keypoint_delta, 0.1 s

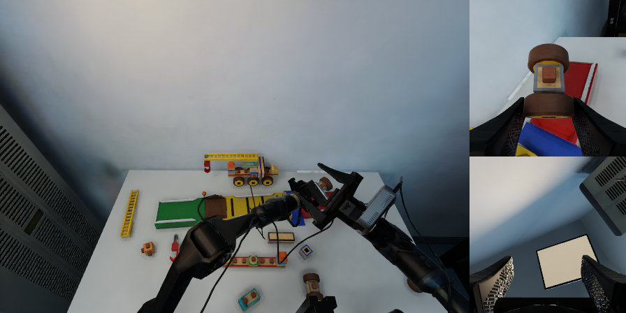R 161 409 319, -79 -45 41, -61 58 -54, 73. L 271 709 508, 69 43 58, 49 32 -81, 51. Camera 872, -1 72 70, 100 1 0

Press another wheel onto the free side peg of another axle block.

R499494498505492498498497494 L536511488478498525517528460
